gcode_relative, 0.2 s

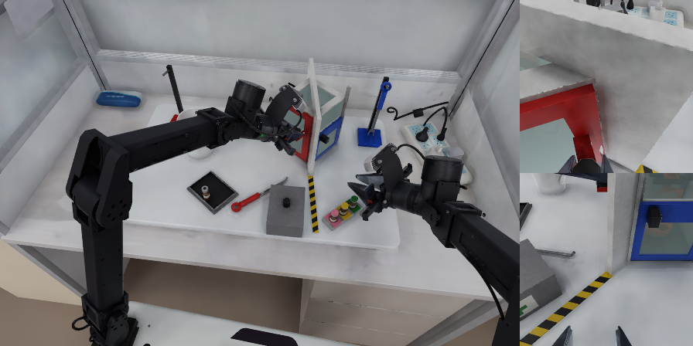R 367 -156 111, 52 73 -43, 81 -58 0, 28. L 475 -6 137, 52 -68 -52, -80 -60 0, 15. Camera -110 -37 710, 61 13 -78, 18 -98 -2

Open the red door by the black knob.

T2 G91 G1 X-11.2 Y19.6 Z-0.4 A0.3 B0.1 C-3.1 S0.0
